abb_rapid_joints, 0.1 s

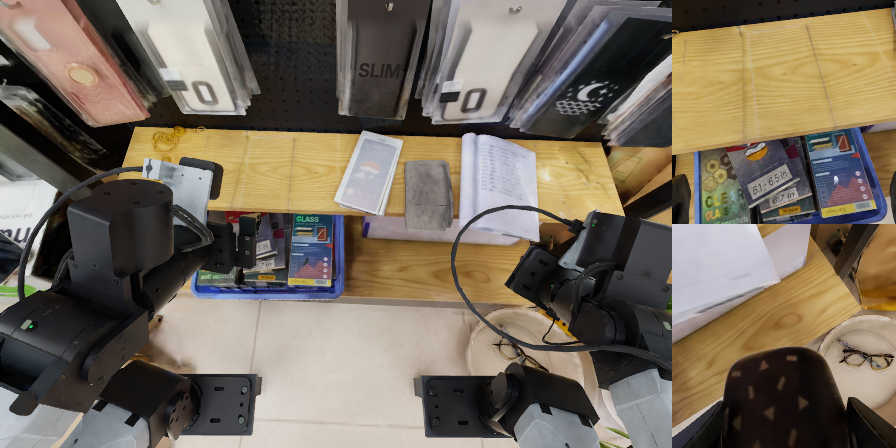R joints -16 41 23 -41 8 14, 179 -306 510, 44 -27 -86, -53 -85 -1, 59. L joints -19 41 27 -27 -7 -6, 247 167 581, 75 -13 -65, -17 -98 0, 98. Camera 53 3 1000, 40 1 -92, 1 -100 0
T_ROB_R: MoveAbsJ [-16.1,41.3,22.5,-41.1,8.3,14.2], vmax, fine, tool0;
T_ROB_R: g_MoveTo 59.2;
T_ROB_L: MoveAbsJ [-18.9,40.6,27.1,-27.3,-6.6,-5.8], vmax, fine, tool0;
T_ROB_L: g_MoveTo 97.9;

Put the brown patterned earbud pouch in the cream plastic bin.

T_ROB_R: MoveAbsJ [-16.8,48.0,16.8,-34.0,16.8,18.6], vmax, fine, tool0;
T_ROB_R: g_MoveTo 54.1;
T_ROB_L: g_MoveTo 98.1;
